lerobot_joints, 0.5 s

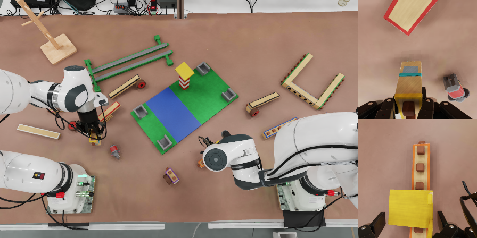R joints 106 8 -27 -150 -28 149 162, 124 -147 40, 25 -17 -95, -82 -56 -11, 84. L joints -10 -7 -13 -163 -12 127 -8, 191 417 69, -50 3 -87, -7 -100 0, 32. Camera -87 15 1036, 35 1 -94, -1 -100 -1
{"right_j1.pos": 105.6, "right_j2.pos": 7.7, "right_j3.pos": -26.9, "right_j4.pos": -150.5, "right_j5.pos": -27.6, "right_j6.pos": 148.8, "right_j7.pos": 161.6, "right_grip.pos": 96, "left_j1.pos": -10.5, "left_j2.pos": -6.8, "left_j3.pos": -12.5, "left_j4.pos": -163.1, "left_j5.pos": -11.5, "left_j6.pos": 126.8, "left_j7.pos": -8.4, "left_grip.pos": 37}

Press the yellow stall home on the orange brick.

{"right_j1.pos": 105.6, "right_j2.pos": 7.7, "right_j3.pos": -26.9, "right_j4.pos": -150.4, "right_j5.pos": -27.5, "right_j6.pos": 148.6, "right_j7.pos": 161.6, "right_grip.pos": 51, "left_j1.pos": -10.5, "left_j2.pos": -6.8, "left_j3.pos": -12.5, "left_j4.pos": -163.1, "left_j5.pos": -11.5, "left_j6.pos": 126.8, "left_j7.pos": -8.4, "left_grip.pos": 1}
